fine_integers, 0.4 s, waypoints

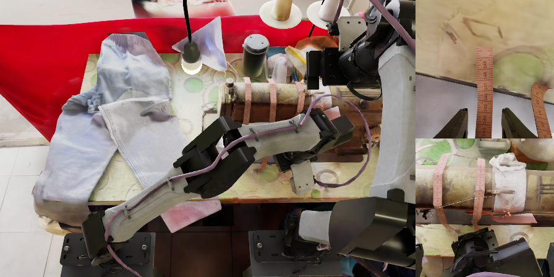R 275 -260 360, 43 3 -90, 2 -100 -2, 90. L 231 -231 58, 20 7 -98, -31 95 0, 24. Camera -116 -2 835, 48 -2 -88, -2 -100 1
27529,-26024,36040,-30379,-199,-6942,8960,23057,-23121,5833,-4659,28977,518,2418

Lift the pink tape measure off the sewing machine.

27529,-26023,36043,-30378,-200,-6943,8960,22937,-23000,5711,-4654,29000,724,2373
